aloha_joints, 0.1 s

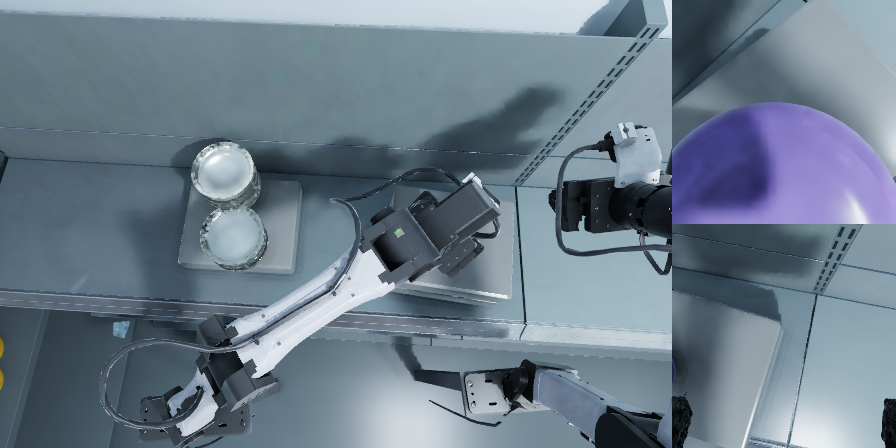R joints -12 77 99 -84 -7 -13, 277 -346 318, 48 3 -88, 4 -100 -1, 94. L joints -62 126 131 -62 -5 -7, 271 -165 219, 33 -44 -84, -81 -59 -1, 77. Camera 73 28 898, 31 -2 -95, -7 -100 -1
[-1.083, 2.199, 2.285, -1.081, -0.084, -0.122, 0.82, -0.218, 1.340, 1.723, -1.462, -0.122, -0.227, 1.00]

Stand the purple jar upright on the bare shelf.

[-1.078, 2.170, 2.317, -1.071, -0.093, -0.117, 0.38, -0.218, 1.340, 1.723, -1.462, -0.122, -0.227, 1.00]
